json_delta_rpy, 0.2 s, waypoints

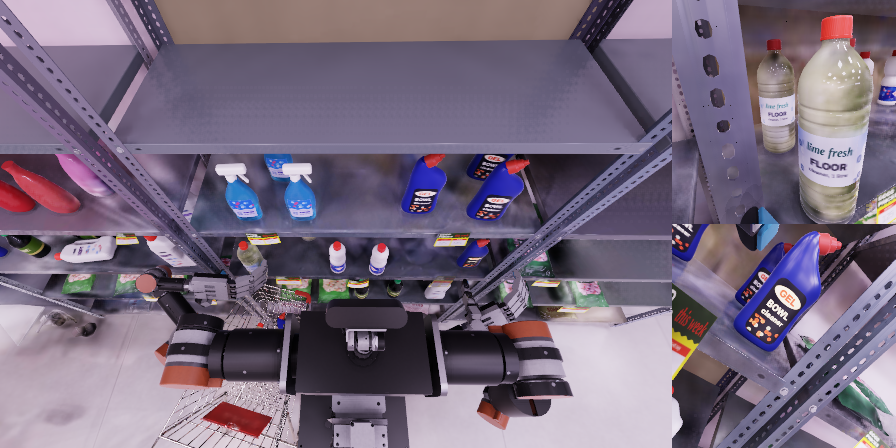R 282 -471 119, 92 3 -38, -3 100 -1, 142, tips -102 -34 149, -164 -200 127, -135 -219 125, -105 -237 123. L 328 473 131, 94 -3 -35, 10 -94 33, 144, tips -104 36 147, -157 205 127, -127 221 126, -95 234 127. Camera -104 43 1227, 50 3 -86, 1 -100 -2

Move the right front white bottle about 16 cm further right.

{"right": {"position": {"x": -0.1, "y": 4.0, "z": 0.0}}}
